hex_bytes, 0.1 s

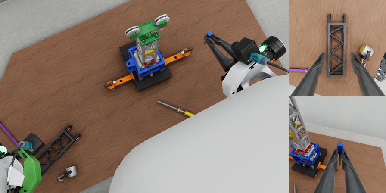R 126 623 219, -61 24 76, 77 -6 64, 7. L -209 743 5, 39 84 37, 73 -5 -68, 40. Camera 817, 0 99 17, 100 0 0

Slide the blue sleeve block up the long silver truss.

8177E9819800800800FFF7FE7FA80881D7E280B000
